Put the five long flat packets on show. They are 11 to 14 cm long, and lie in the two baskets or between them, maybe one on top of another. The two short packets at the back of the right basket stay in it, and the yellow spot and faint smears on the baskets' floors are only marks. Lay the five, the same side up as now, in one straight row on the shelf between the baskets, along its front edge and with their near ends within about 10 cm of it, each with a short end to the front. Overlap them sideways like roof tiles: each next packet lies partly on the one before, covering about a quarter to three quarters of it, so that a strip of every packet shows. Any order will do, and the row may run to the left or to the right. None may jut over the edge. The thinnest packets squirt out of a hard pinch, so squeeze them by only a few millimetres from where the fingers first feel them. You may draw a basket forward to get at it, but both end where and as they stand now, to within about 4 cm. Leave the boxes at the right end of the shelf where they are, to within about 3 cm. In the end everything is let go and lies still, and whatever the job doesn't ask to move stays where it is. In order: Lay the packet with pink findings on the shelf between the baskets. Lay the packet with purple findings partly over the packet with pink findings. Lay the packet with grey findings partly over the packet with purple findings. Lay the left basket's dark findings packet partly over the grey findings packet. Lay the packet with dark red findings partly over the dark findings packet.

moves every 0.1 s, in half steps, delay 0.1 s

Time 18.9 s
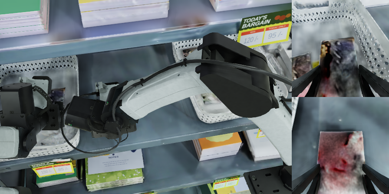C552 R476672366490579561598499517069 L434662371502561579600500498066

hold
R500498500500500500518
R500498500500498500518
R500496500500498500511
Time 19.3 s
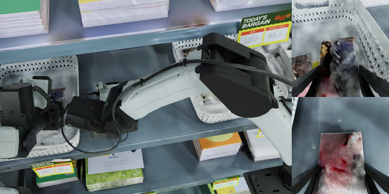C552 R476672366490578561598499517080 L434662371502561579600500498066

R498496500
R498486500502498500500
R498474500506498501500
R498452500510498502500
R498428502513498505500
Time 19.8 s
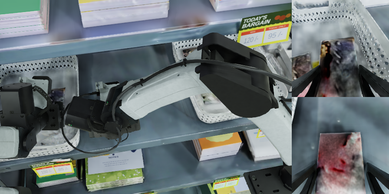C552 R477672367491578562599498517086 L434662371502561579600500498066

R517412507519500506500
R536398513525500509500
R545396517524500511500
R559408522527500509500 L503472495505498503500
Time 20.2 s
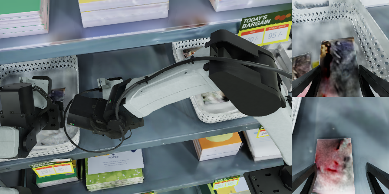C552 R481665368493573568599495516086 L434662371502561579600500498066

R564420525527500507500 L506442491513496507500
R572428529527502507500 L509420487516496509500
R548436524522500511500 L506446489509494508500
R549434530522502515500 L513460486505492507500
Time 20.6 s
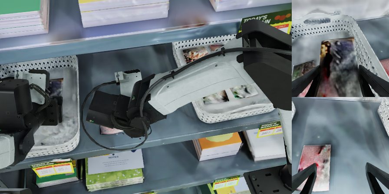C552 R492658369495566575599492514086 L435652370501552585600503498066

R556436534521504516500 L523454488507490507500
R575438535524504515500 L533426490517490506500
R553442529519502516500 L519430498518488504500
R551444529517502518500 L526442501516484499500
